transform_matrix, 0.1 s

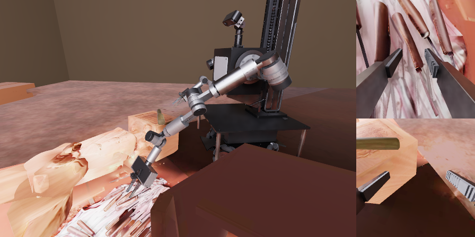R 317 -399 294, 79 0 -62, 0 -100 0, 92. L 603 269 24, 56 22 -80, 48 -87 9, 36. Camera 436 1045 702, -10 -93 -34, -99 10 0
right matrix: 0.616 -0.003 0.788 0.317 -0.005 -1.000 0.000 -0.399 0.788 -0.004 -0.616 0.294; gripper: 0.092
left matrix: 0.677 0.476 0.561 0.603 0.431 -0.874 0.222 0.269 0.596 0.092 -0.798 0.024; gripper: 0.036

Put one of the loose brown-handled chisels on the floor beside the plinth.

right matrix: 0.616 -0.004 0.788 0.317 -0.005 -1.000 0.000 -0.399 0.788 -0.004 -0.616 0.294
left matrix: 0.676 0.476 0.562 0.603 0.432 -0.874 0.221 0.269 0.597 0.093 -0.797 0.022; gripper: 0.034
